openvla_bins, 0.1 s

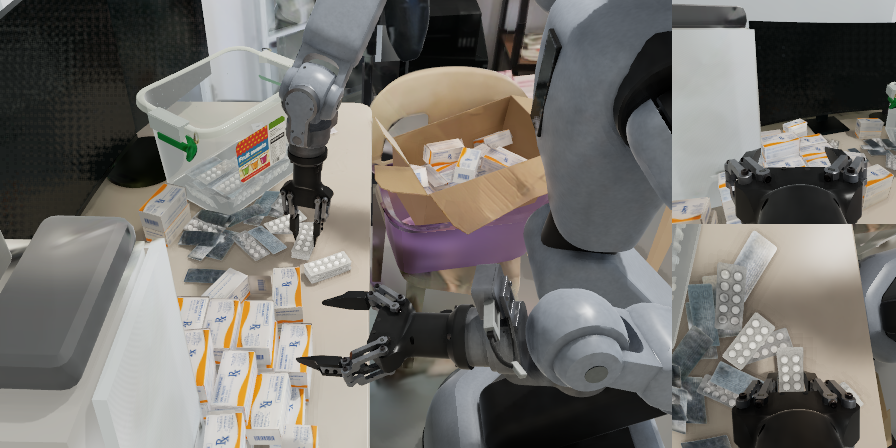R -56 29 1246, -4 83 55, 96 19 -22, 34. L -27 126 789, -91 3 42, 31 -63 71, 90. Camera 847, 0 -76 -65

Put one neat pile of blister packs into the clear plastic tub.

129 125 126 128 129 128 83 128 128 128 128 128 128 255
